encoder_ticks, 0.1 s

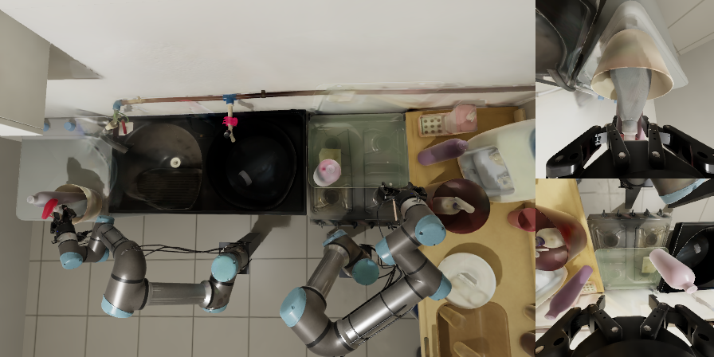R joints 44 -128 111 -94 -70 -42, 368 -371 437, 48 0 -88, 0 100 -1, 88. L joints 163 -46 85 -190 -120 13, 241 1127 222, 69 59 -42, -67 75 -4, 50. Camera 299 3 1531, 8 9 -99, 1 -100 -9
2547,597,3306,976,1249,1566,88,3907,1520,3015,-111,687,2192,50

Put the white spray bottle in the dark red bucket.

2547,597,3306,976,1249,1566,88,3913,1506,3031,-113,682,2195,51
